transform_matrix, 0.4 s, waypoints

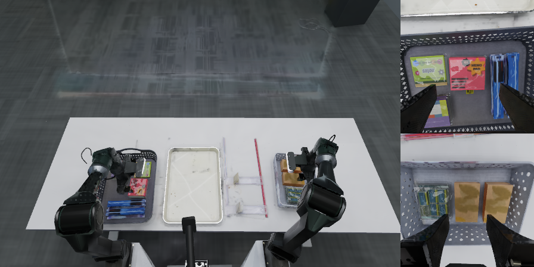R 297 -445 110, 3 3 -100, 99 -10 3, 56. L 271 275 115, -1 -15 -99, -100 4 1, 89. Camera -84 -18 1031, 54 0 -84, -1 -100 -1
right matrix: 0.099 0.995 0.030 0.297 0.995 -0.100 0.028 -0.445 0.031 0.027 -0.999 0.110; gripper: 0.056
left matrix: -0.035 -0.999 -0.012 0.271 -0.987 0.036 -0.154 0.275 0.155 0.006 -0.988 0.115; gripper: 0.089

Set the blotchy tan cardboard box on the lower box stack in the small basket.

right matrix: 0.106 0.994 0.023 0.296 0.994 -0.106 0.022 -0.446 0.024 0.021 -0.999 0.116; gripper: 0.055
left matrix: -0.034 -0.999 -0.012 0.271 -0.987 0.036 -0.155 0.275 0.155 0.007 -0.988 0.115
